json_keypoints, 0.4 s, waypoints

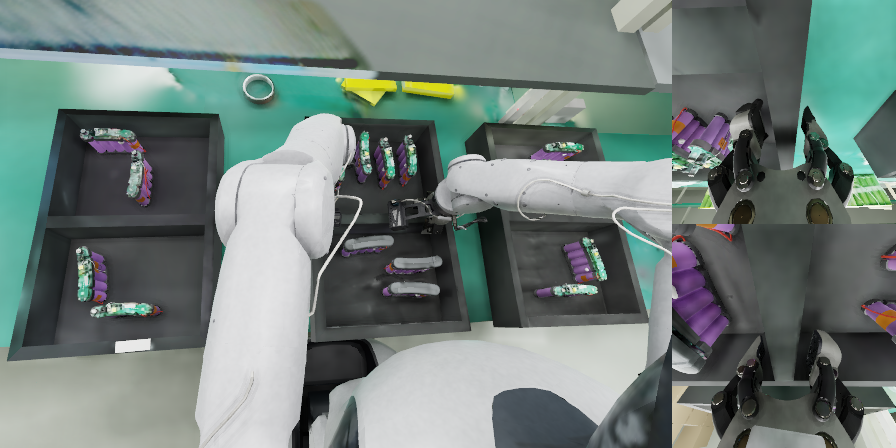R 416 -166 83, 1 -1 -100, 100 1 1, 61. L 492 119 84, 0 0 -100, -2 100 0, 49. Camera 159 204 927, 28 -16 -95, -5 -99 15
{"right": {"points": [415.4, -165.7, 203.0, 375.8, -167.0, 82.7, 456.6, -165.8, 83.2]}, "left": {"points": [491.5, 118.3, 204.0, 490.9, 153.1, 84.1, 492.4, 84.0, 83.9]}}

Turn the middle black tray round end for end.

{"right": {"points": [415.7, -166.2, 191.0, 395.6, -166.6, 70.9, 436.8, -166.3, 71.1]}, "left": {"points": [491.6, 118.2, 194.0, 491.4, 129.6, 74.0, 491.8, 107.5, 74.0]}}
